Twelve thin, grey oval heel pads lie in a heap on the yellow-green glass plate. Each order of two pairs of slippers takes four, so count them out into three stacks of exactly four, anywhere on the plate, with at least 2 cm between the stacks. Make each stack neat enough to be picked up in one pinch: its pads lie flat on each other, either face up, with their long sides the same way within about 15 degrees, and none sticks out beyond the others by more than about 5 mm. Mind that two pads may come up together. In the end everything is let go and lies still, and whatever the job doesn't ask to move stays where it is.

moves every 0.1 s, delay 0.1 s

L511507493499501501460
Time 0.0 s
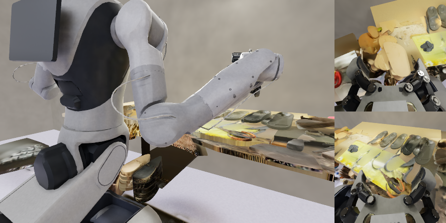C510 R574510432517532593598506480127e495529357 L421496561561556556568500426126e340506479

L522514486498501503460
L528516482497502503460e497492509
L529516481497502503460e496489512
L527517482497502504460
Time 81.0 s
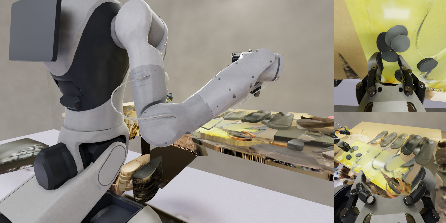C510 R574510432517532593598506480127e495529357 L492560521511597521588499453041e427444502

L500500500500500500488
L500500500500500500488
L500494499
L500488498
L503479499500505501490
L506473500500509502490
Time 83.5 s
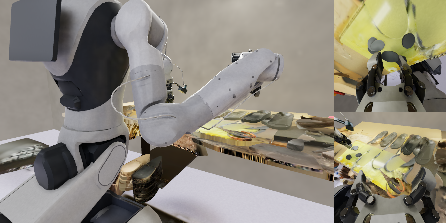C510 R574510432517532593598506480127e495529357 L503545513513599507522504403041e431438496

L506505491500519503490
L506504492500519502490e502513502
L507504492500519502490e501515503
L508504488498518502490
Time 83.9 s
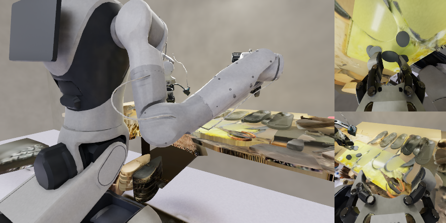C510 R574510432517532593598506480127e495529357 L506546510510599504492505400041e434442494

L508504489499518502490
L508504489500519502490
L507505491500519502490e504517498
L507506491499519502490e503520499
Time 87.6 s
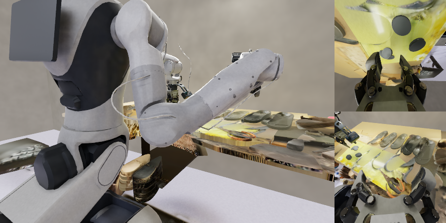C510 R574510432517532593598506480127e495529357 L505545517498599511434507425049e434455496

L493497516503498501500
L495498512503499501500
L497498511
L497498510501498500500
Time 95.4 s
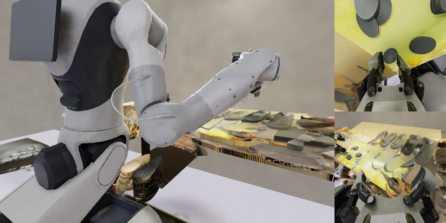C510 R574510432517532593598506480127e495529357 L479560515522597507528500404034e394465518

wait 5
L500500500500499500514
L500500500500499500509
L500500500500500500505
hold
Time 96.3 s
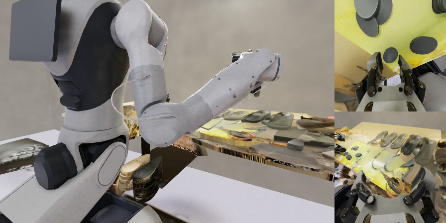C510 R574510432517532593598506480127e495529357 L479560516522597507529501404043e394465518

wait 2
L502479501497499500500
L503458502495497499500
L515461516494496498500
L521478523493496498500
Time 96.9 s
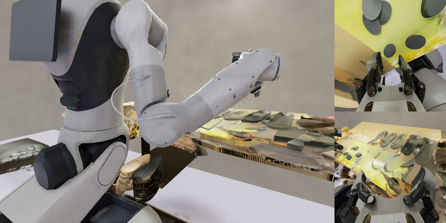C510 R574510432517532593598506480127e495529357 L479551516522598502531495405043e393462519

L520487525495496499500
L512492514497497499500
L511496511497498499500e507508498
L511498511497498500500e510509497
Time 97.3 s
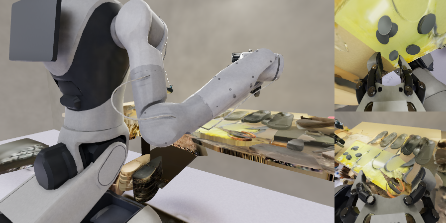C510 R574510432517532593598506480127e495529357 L486546523523597496535488407043e397461518

L511499511497497499500
L510499509497499499500
L507500508498499500500
L506499506498499500500
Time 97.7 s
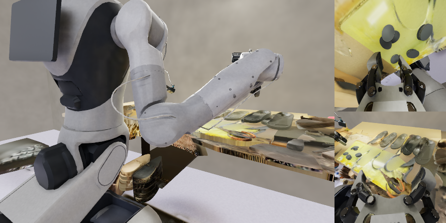C510 R574510432517532593598506480127e495529357 L490546528524597492537484408043e400464517

L505499504
L505499505499499500500
L505500504
L504500504498499500500
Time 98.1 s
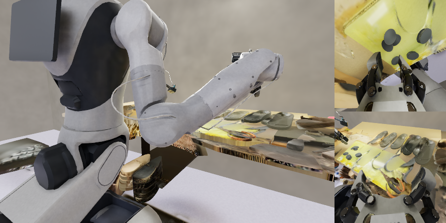C510 R574510432517532593598506480127e495529357 L492545530525597491537482409043e403464516

L503499502
L502499501
hold
hold
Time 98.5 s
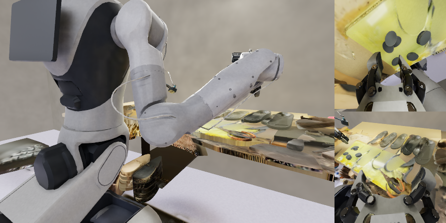C510 R574510432517532593598506480127e495529357 L492545530525596490538481410043e406465515

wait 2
L509509501504500504500
L517517501508500507500
L514514498506501506500
L508513501504500505500
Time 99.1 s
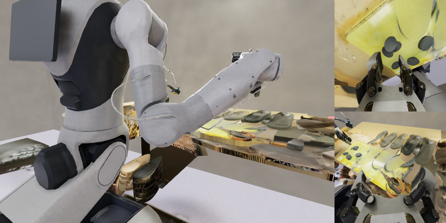C510 R574510432517532593598506480127e495529357 L498549530518598496538489408043e413466511

L506514505504500504500
L507514501504501503500
L505512502503500503500
L504509501502500502500
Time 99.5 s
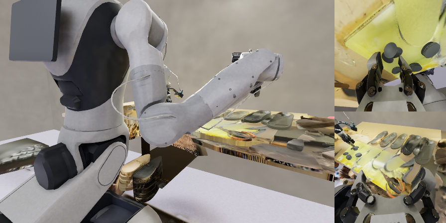C510 R574510432517532593598506480127e495529357 L500554531514599500538495408043e420468507

L501506501
L500505502
L501506502
L501507501
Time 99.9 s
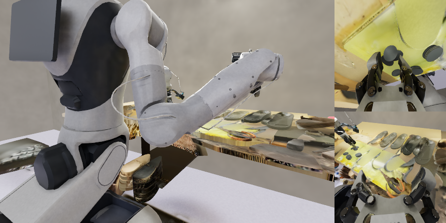C510 R574510432517532593598506480127e495529357 L501556531513599501538496408043e423469505

L500506501
L500505501
L500505501
L500504501
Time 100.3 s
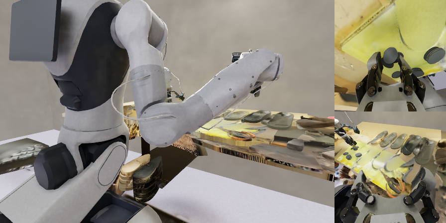C510 R574510432517532593598506480127e495529357 L501558531513599501538496408043e424470503

L500502501
hold
hold
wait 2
L500500500501500501479
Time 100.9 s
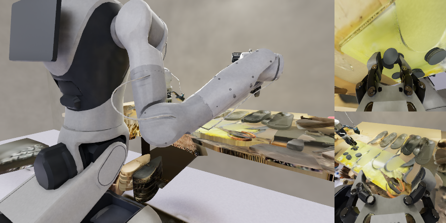C510 R574510432517532593598506480127e495529357 L501559531513599502538497408043e424471503

L500500500501500501479
L499500500500500500487
L499500500500500500488
L499500501500499500488
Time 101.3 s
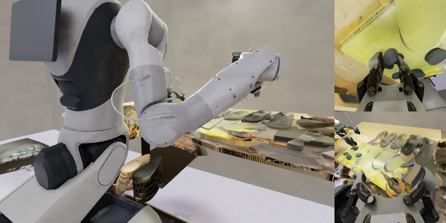C510 R574510432517532593598506480127e495529357 L501559531513599502538497408034e424470503

L499494501
L499488500
L494473497503501495490
L489463493505503491490
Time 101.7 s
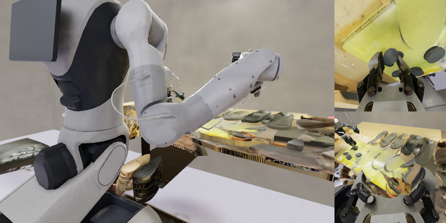C510 R574510432517532593598506480127e495529357 L501556531513599503539498408034e421468506

L481463487506505488490
L478467480507506486490
L474471477507506486490
L474471476507505486490e443495512
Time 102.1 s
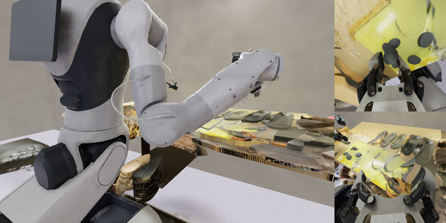C510 R574510432517532593598506480127e495529357 L493542526531594512534501406034e399461517

L484482484504503492490e467501505
L495494491
L501499498
hold
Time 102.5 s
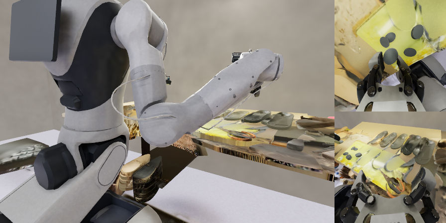C510 R574510432517532593598506480127e495529357 L488536521540590515531502405034e387460520

hold
L493512496
L486525491
L487522491498500501490
L488521491
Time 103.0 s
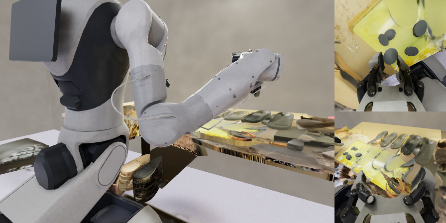C510 R574510432517532593598506480127e495529357 L485542520540590516532502405034e385462520

L489522493
L487524491
L492519494
L496516496
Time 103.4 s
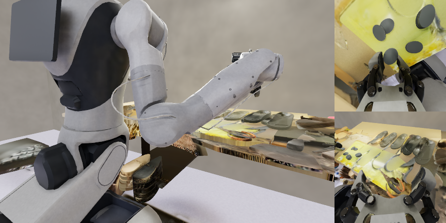C510 R574510432517532593598506480127e495529357 L481549517540590515532502405034e383466520

L497514498
L498512498
L499510497e499510498
L499508497e499509498
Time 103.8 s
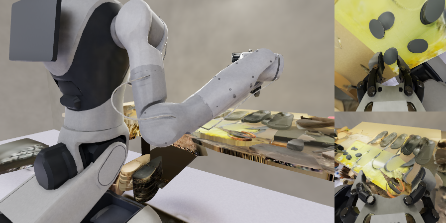C510 R574510432517532593598506480127e495529357 L480555517540590515532502405034e382468519

L499507497
L500506498
L500504498
L500504498
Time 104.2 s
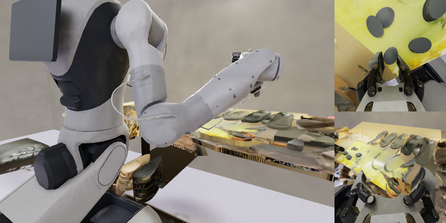C510 R574510432517532593598506480127e495529357 L479557516540590515532502405034e382471519

L501505499
L501504499
L501502498
L501501498
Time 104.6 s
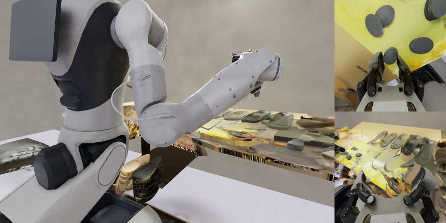C510 R574510432517532593598506480127e495529357 L479558516540590515532502405034e382471519

L501501498
hold
hold
hold
L500500500499500501518
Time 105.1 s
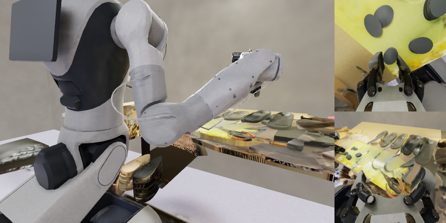C510 R574510432517532593598506480127e495529357 L479558516540590515532501405034e382471519

L500500500499500501518
L500499500500500500513
hold
hold
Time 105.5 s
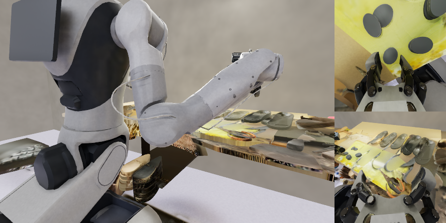C510 R574510432517532593598506480127e495529357 L479559515539591514531501405050e383471519

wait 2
L500486502500505501500
L501473503500510503500
L506473507500514503500
L509481508500517504500
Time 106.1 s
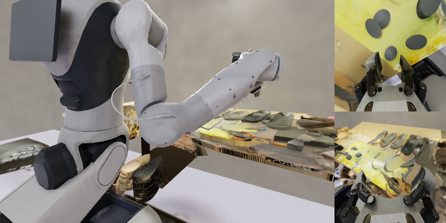C510 R574510432517532593598506480127e495529357 L479552516538592509521501402050e383467519

L510489512500518505500
L512492513500518504500
L511496515500517505500e518499498
L511498514500518505500e522502497
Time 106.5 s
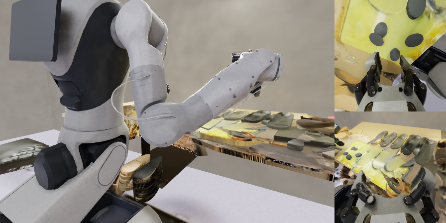C510 R574510432517532593598506480127e495529357 L484547521532595498490501401050e390462519

L514498513499518504500
L513498515500518505500
L512497515501516504500
L510499512501513504500
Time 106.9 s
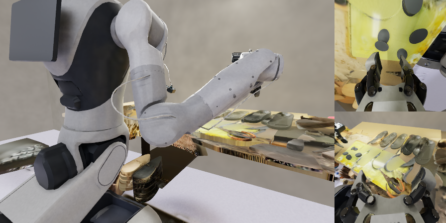C510 R574510432517532593598506480127e495529357 L489546526524596489464498407050e399462517

L508500510500510503500
L504500505500506502500
L503500505500505502500
L504500504500506502500
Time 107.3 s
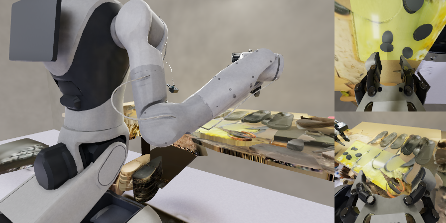C510 R574510432517532593598506480127e495529357 L491546528520597486454497411050e406462515

L505500505501506502500
L504500504500506502500
L504500503500506501500
L504500504500506501500
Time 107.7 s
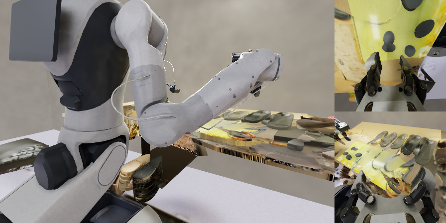C510 R574510432517532593598506480127e495529357 L493546530516598485447496416050e411463513

L502501502500503501500
L501501500
L500502499
L500502499
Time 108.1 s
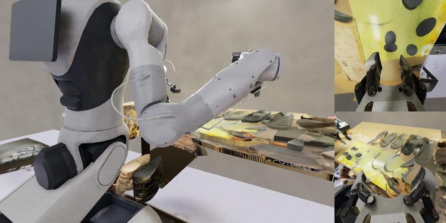C510 R574510432517532593598506480127e495529357 L494545531515598485444496417050e414463512

L500502499
L500502498
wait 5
L500511500500499501500
L499520499501498502500
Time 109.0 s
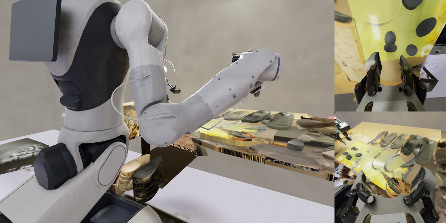C510 R574510432517532593598506480127e495529357 L494547531515598485444495417050e414463511

L498521498
L500516499500498501500
L500513501
L500511500
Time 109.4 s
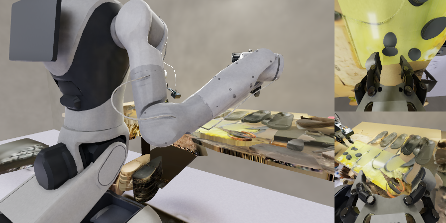C510 R574510432517532593598506480127e495529357 L493554530513598485446495416050e416467509

L500509500
L500507500
L500506500501499501500
L500506500
